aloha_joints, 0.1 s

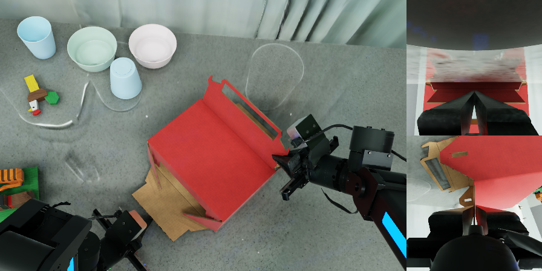R joints -9 104 63 -17 -41 -35, 424 -207 165, 47 58 -66, -66 73 17, 3. L joints -21 139 27 85 25 14, 325 51 22, 59 -67 -45, 75 66 0, 0. Camera 168 6 853, 40 -9 -91, -2 -100 8
[-0.365, 2.425, 0.467, 1.477, 0.430, 0.239, 0.00, -0.160, 1.816, 1.097, -0.291, -0.719, -0.611, 0.03]

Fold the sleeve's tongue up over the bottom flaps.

[-0.376, 2.423, 0.488, 1.451, 0.409, 0.224, 0.00, -0.160, 1.816, 1.097, -0.291, -0.719, -0.611, 0.00]
